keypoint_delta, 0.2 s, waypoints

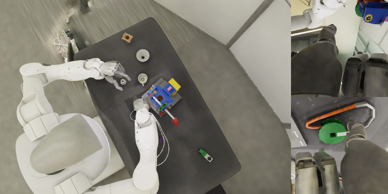R -49 1290 142, 0 100 1, -2 1 -100, 76, tips -58 -54 199, -56 -142 198, -23 -77 97, -4 -81 91, 15 -88 82. L -109 1036 236, 75 16 -64, 54 -71 46, 73, tips -54 57 200, -53 143 199, -21 75 100, -1 76 94, 18 83 84. Camera 1322, 0 99 16, 100 0 0

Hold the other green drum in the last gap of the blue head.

R500508500498501503498500494t500499500i500501500 L500500501503497501498503497t500500500i500500500
